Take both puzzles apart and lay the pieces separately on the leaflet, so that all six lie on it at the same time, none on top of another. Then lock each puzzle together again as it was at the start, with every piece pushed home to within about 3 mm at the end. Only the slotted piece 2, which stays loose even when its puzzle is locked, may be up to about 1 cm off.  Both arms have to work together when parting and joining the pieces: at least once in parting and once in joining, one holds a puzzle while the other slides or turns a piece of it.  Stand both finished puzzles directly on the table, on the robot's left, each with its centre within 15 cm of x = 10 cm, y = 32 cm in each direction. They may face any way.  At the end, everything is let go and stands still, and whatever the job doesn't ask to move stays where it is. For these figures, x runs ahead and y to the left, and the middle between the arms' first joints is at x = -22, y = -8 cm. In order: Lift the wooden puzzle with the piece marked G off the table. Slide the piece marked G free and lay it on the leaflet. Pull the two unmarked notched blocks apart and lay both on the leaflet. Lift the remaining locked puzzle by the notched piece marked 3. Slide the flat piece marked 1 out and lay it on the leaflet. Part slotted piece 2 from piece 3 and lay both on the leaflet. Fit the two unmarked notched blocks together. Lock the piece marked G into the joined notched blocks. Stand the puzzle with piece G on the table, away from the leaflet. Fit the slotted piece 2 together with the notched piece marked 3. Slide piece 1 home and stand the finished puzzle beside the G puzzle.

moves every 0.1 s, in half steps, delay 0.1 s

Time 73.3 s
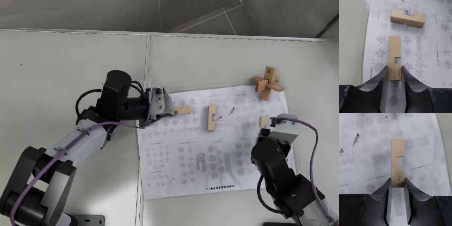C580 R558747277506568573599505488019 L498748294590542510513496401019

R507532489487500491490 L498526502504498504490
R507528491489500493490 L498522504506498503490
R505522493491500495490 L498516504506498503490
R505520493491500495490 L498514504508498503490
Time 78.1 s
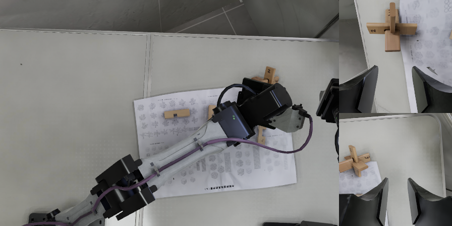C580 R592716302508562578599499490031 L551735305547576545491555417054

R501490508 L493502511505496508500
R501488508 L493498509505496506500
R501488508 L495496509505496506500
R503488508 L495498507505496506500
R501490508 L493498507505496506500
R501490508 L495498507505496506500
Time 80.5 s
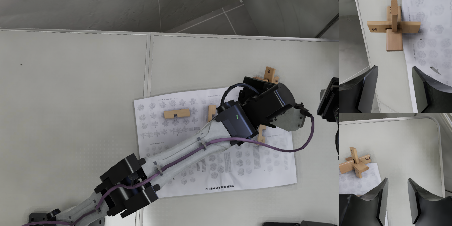C580 R592715303508561579600499490031 L550735306544576548490557418054

R502494504
R502494504
R500494504
R500494504
R502494504
R502494504 L504502502
R500494504 L508504503502500498500
R500494504 L517512504502498498500
R502494504 L523518508
R502494504 L527520511504496496500
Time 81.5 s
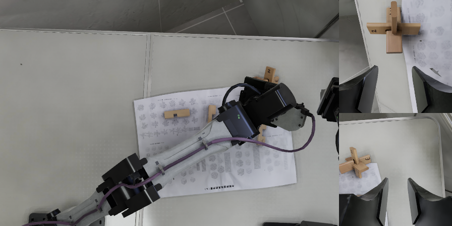C580 R592715303508561579600499490031 L552737307544576548490557419054

R502494504 L523520511
R502494504 L515514510
R502494504 L515506512501496494500
R500494504 L511506511499496494500
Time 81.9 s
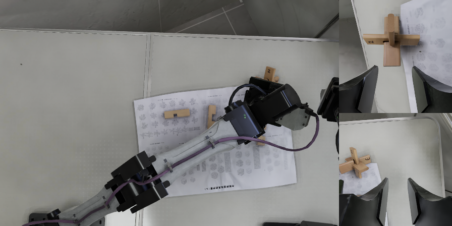C580 R592715303508561579599499490031 L555740308544576549490558419054

R500496504 L509508513
R500496502 L507506509
L505508509
L503508510
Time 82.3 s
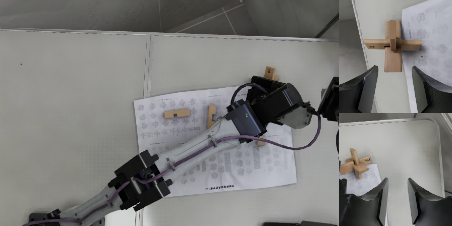C580 R592714303508560579599499490031 L557741309544575549490558419054

L503506510
L499506508
L497504506
L497504506
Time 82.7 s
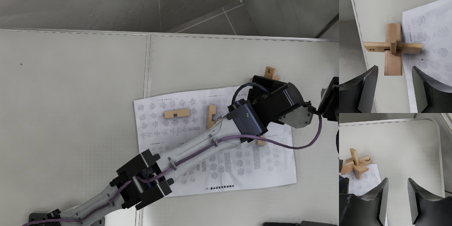C580 R592714303508560579599499490031 L558742310544575549491559420054

L497502506
L497502506
L497502506
L494504505
L494504505
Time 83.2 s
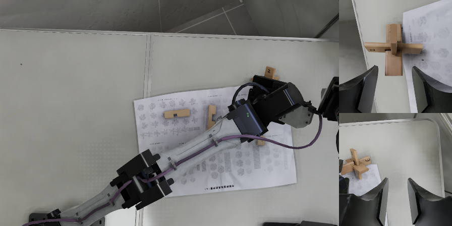C580 R592714303508560579599499490031 L558742310545574550491559420054

L494504505
L494504505
L494504505
L494504505
L494504505
L494504505
L494504505
L494504505
L494504505
L494504505
L496504502
L498504502498498498460
L500504500500500500460
L500504500500500500463
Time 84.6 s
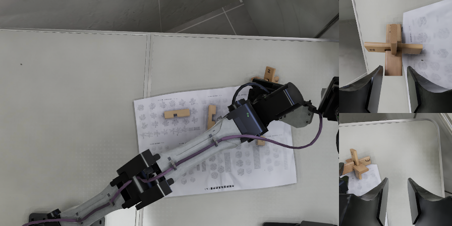C580 R592714303508560579599499490031 L558742310545574550492559419027

L500504500500500500474
L498504500500500500474
L498504500500500500474
L496500498
L491496495
L481486490
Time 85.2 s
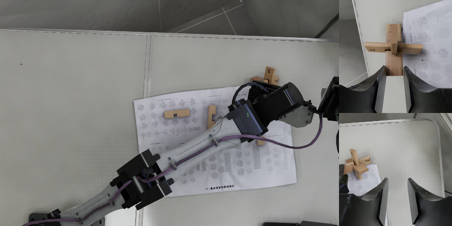C580 R592714303508560579600499490031 L558742310545574550492559419027

L470474483
L460464480493496495490
L454452481491492491490
L460446488487484477490
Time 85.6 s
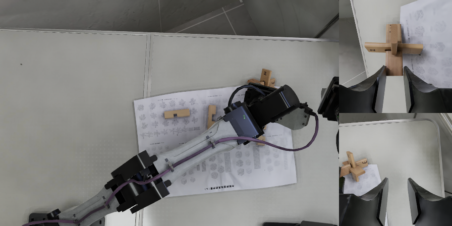C580 R592714303508560579600499490031 L554742307543576549493557418027

L464440500484478466490
L469434511481474456490
L474426519480472450490
L480422520480470444490
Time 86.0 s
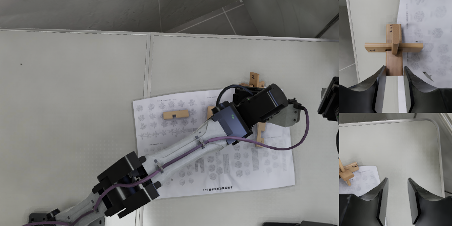C580 R592714303508560579600499490031 L546741306544577547509548413027

L486416518481470442490
L490410515481472440490
L492406515483474437490
L492402515483474436490
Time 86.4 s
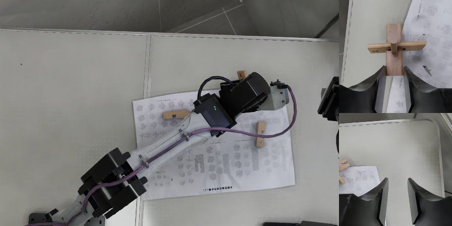C580 R592714303508560579600499490031 L541739308549574545532533411027

L492400515483474436490
L492398515483474436490
L491396513483476436490
R488498501500496500500 L489396511483478436490
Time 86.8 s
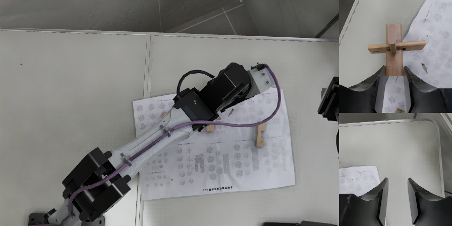C580 R592714303508560579600499490031 L536734309557569545551513415027

R474494503502492500500 L487396509483478436490
R446488504504484502522 L487398509485480437490
R420482507506476501522 L487398508487482439490
R424482506506476501513 L495402507492488447490
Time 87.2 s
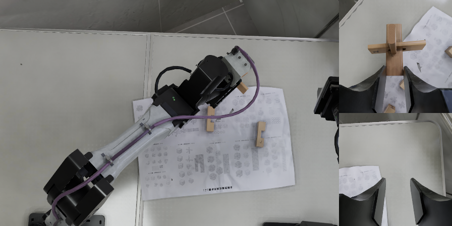C580 R587713304504559581600499496053 L530730310563563545564491424027

R422482505506476501500 L496404504494492450490
R420480503506478501500 L496406502497494452490
R406478502506474501500 L490408501495494452490
R428482502506480501500 L494412503499496458490
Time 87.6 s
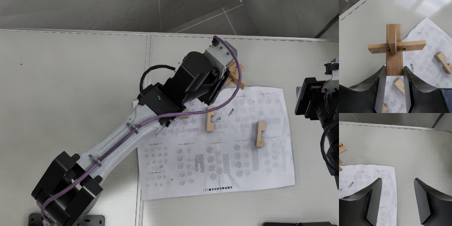C580 R574710304492556582600500510053 L527727310568558545567474431027

R432482502506482501500 L494408503501496458490
R428484500506482501500 L492408501501496458490
R409480498506476501500 L486408498497494456490
R430484500506482501500 L488410501502496462490
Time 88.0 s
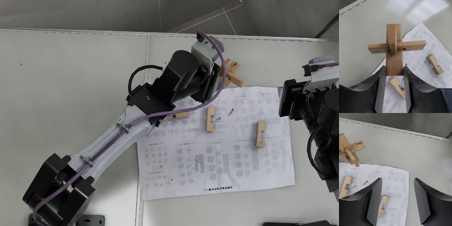C580 R562706304481553583597500523053 L525725311572553545568461437027

R432488500504484502500 L486408502502496460490
R427492496504482502500 L486410498499498458490
R411488494504478502500 L479410496497496456490
R431496498502484502500 L486414498502498462490
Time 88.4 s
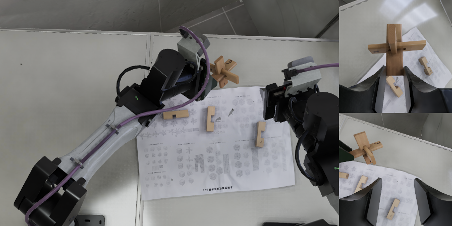C580 R550702303470549582594500534053 L521722311575549545566449445027

R431498498502486502500 L485410496504498461490
R427502496500484502500 L485410492502500460490
R409498492502478502500 L477410490499498456490
R431500498500484500500 L481412494504500461490
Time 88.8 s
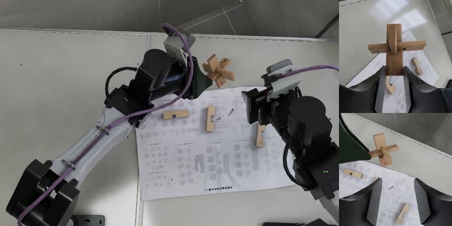C580 R539699301461546579589500545053 L518719311578544546563438453027

R431500494502484502500 L481412492504500461490
R424500490502484502500 L481410488502502460490
R408498484502478502500 L472410485499502458490
R424500490500484502500 L476414487504502463490
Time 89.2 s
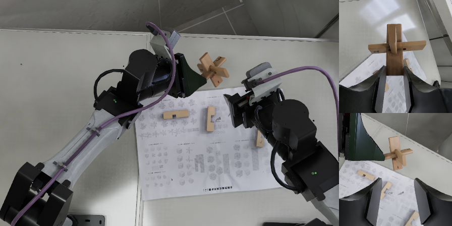C580 R528696299451543576584500554053 L514717310580538546556427462027

R429500492500484502500 L476414485504502463490
R424500488500482502500 L476414481502504462490
R407500482502478502500 L467414477497502458490
R404504485502478502500 L455412475493502453490
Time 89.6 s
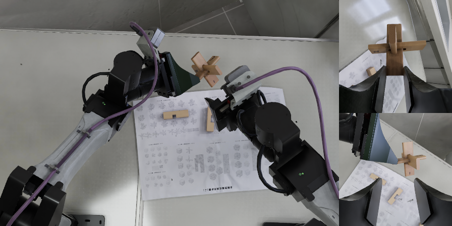C580 R517693297444540572579500562053 L509714310583532546548418471027

R404508489502478502500 L448408470490502449490
R425514498500484500500 L444406464486506447490
R444516504500490500500 L443406458486508445490
R466518504500494498500 L464412462497510456490
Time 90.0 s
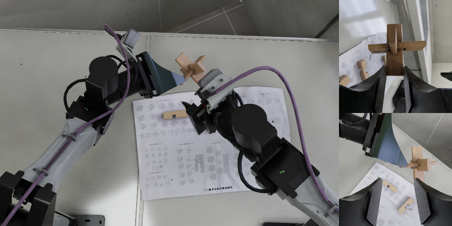C580 R506693296437539568573500568053 L500710308586523546532406488027

R476518503 L467418457498510462490
R480518500 L469422457500512466490
R480518498 L463426456500510468490
R480520498 L468434463505510471490
